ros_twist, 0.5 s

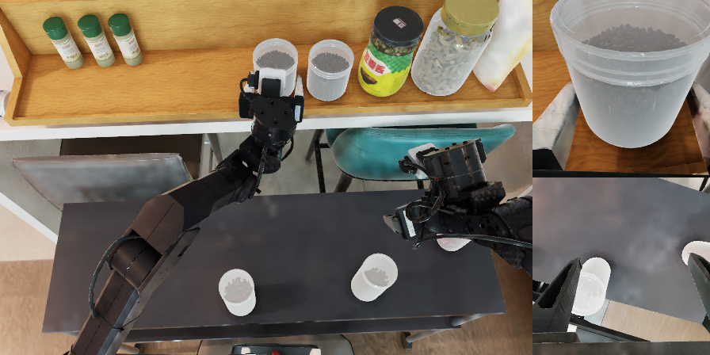R 295 -221 79, 43 17 -89, 36 -93 0, 89. L 542 12 114, 99 -8 -11, -8 -100 -1, 77. Camera 6 15 776, 45 1 -89, 2 -100 -1

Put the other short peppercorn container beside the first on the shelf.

right_twist: {linear: {x: 0.000, y: 0.000, z: 0.000}, angular: {x: 0.00, y: 0.00, z: 0.00}}
right_gripper: {position: 0.088}
left_twist: {linear: {x: -0.001, y: -0.001, z: -0.007}, angular: {x: -0.01, y: 0.00, z: 0.00}}
left_gripper: {position: 0.089}
